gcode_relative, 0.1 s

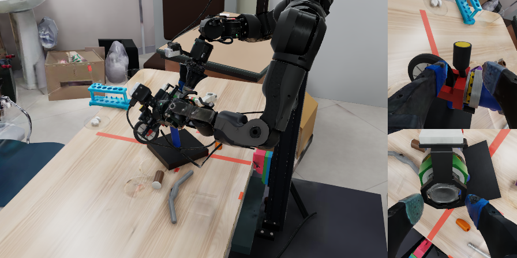R 313 4 211, 26 49 -83, 56 -78 -28, 45. L 382 102 190, 69 -60 -41, -32 -76 56, 37. Camera -55 1004 776, 27 -79 -55, -95 -32 0

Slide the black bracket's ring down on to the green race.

T1 G91 G1 X0.4 Y0.6 Z-0.9 A0.6 B-1.0 C-0.6 S0.0
T2 G91 G1 X0.0 Y0.0 Z0.0 A0.0 B0.0 C0.0 S38.0
